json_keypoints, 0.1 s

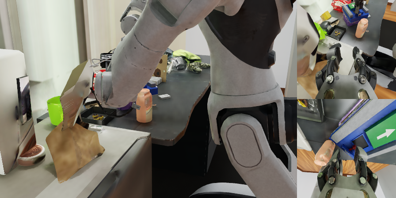R 399 -64 119, 0 1 -100, 21 -98 -1, 46. L 309 258 180, 43 -80 -42, -88 -47 0, 34. Camera -169 1136 543, 36 -86 -35, -92 -39 -1
{"right": {"points": [399.0, -64.6, 239.1, 391.6, -31.6, 119.4, 405.6, -95.9, 118.9]}, "left": {"points": [257.8, 353.9, 231.2, 285.7, 245.5, 180.3, 333.0, 270.8, 180.5]}}

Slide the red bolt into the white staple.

{"right": {"points": [401.4, -67.1, 240.0, 384.5, -39.1, 119.9, 419.5, -95.4, 120.1]}, "left": {"points": [257.9, 353.9, 231.3, 285.9, 245.5, 180.4, 332.9, 270.7, 180.7]}}
